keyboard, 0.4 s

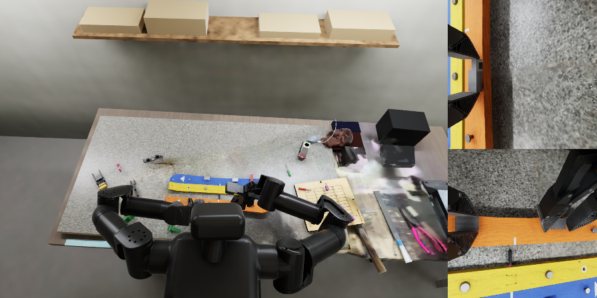R 45 1292 474, -42 91 2, 7 1 100, 20. L -102 1292 482, 3 87 50, -100 0 7, 46. Camera 1344, 0 85 53, 100 0 0

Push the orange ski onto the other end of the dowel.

R> d1 f8 s2 x20 L> f8 s2 x45
